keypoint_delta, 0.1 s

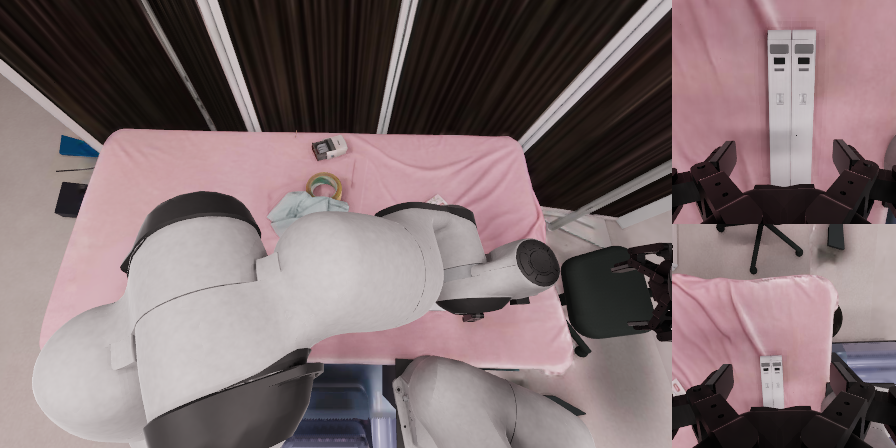R 510 536 75, 1 100 1, -2 1 -100, 85. L 299 748 118, 2 100 3, 2 3 -100, 85. Camera 858, 0 93 36, 100 0 0

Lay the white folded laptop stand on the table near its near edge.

R500500500 L487496497491497491494504492
